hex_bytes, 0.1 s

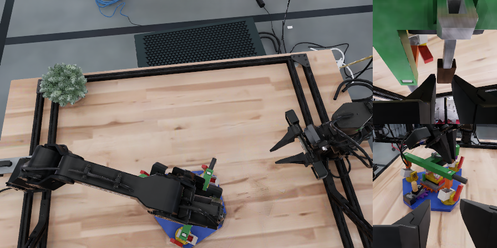R 221 697 226, -90 33 -29, -30 0 95, 29. L 2 750 190, 24 79 56, -92 0 39, 13. Camera 884, -1 91 41, 100 2 0

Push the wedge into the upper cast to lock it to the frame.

800800800800800800A368068087F7800800800FFF
